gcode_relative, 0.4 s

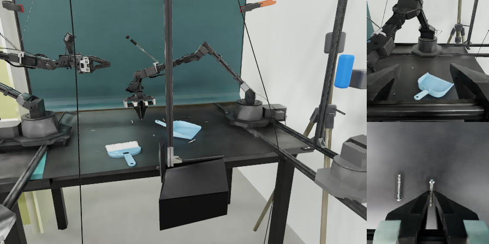R 160 43 25, -2 -1 -100, 15 -99 1, 3. L 0 179 308, 1 -100 0, -100 -1 3, 65. Camera -1128 133 425, 92 -22 -32, -23 -97 0

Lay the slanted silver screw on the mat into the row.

T1 G91 G1 X0.1 Y0.0 Z-4.8 A-0.1 B0.3 C-7.6 S0.4
